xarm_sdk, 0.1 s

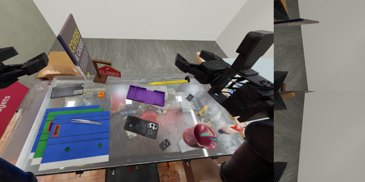R 482 -220 404, 96 16 -24, 16 -99 1, 103. L 483 346 403, 94 -22 -24, -23 -97 -2, 103. Camera 164 26 656, 50 -10 -86, -8 -99 7
right.set_servo_cartesian([481.5, -219.9, 403.9, 178.4, -75.8, 10.9])
right.set_gripper_position(850)
left.set_servo_cartesian([483.3, 346.2, 403.2, -176.2, -75.9, -17.0])
left.set_gripper_position(850)

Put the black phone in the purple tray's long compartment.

right.set_servo_cartesian([475.7, -222.0, 399.4, 176.8, -74.2, 14.0])
right.set_gripper_position(760)
